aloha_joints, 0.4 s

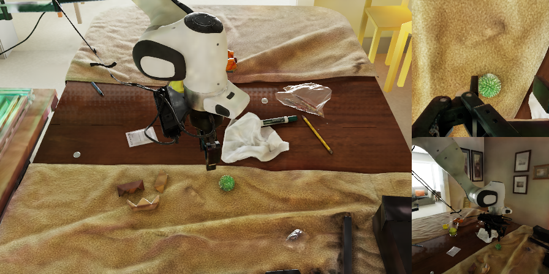R joints -2 30 -7 -110 8 140 -29, 628 -90 114, 3 2 -100, -28 96 2, 62. Camera 661 -840 834, -4 75 -66, 100 5 0
[-0.028, 0.525, -0.130, -1.914, 0.133, 2.450, -0.507, 0.69]

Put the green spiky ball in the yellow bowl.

[-0.007, 0.718, -0.140, -1.677, 0.120, 2.381, -0.447, 0.70]
